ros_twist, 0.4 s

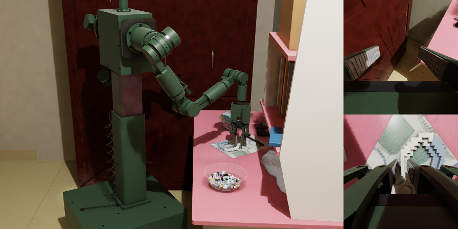R 459 -458 26, 0 0 -100, -68 73 0, 21. L 568 240 103, 71 4 -70, 1 -100 -4, 85. Base. Head -49 46. Camera -738 -1941 869, 45 82 -34, 88 -48 0

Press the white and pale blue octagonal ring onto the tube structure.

right_twist: {linear: {x: -0.024, y: -0.009, z: 0.104}, angular: {x: 0.00, y: 0.01, z: 0.00}}
right_gripper: {position: 0.022}
left_twist: {linear: {x: 0.000, y: 0.000, z: 0.000}, angular: {x: 0.00, y: 0.00, z: 0.00}}
left_gripper: {position: 0.085}
cmd_vel: {linear: {x: 0.000, y: 0.000}, angular: {z: 0.000}}
head: {pan: 0.00, tilt: 0.00}
